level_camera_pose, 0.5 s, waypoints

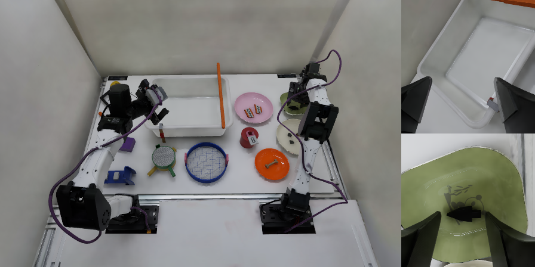R 486 929 747, 9 91 40, 97 0 -23, 60. L -154 683 561, 66 31 68, 55 41 -72, 87. Camera 959, 0 85 52, 100 0 0
R622732437509591540597500477060 L462671390566531568555541428087

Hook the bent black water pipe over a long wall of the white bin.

R622723437509591540597500477060 L448668396544534583578531445087
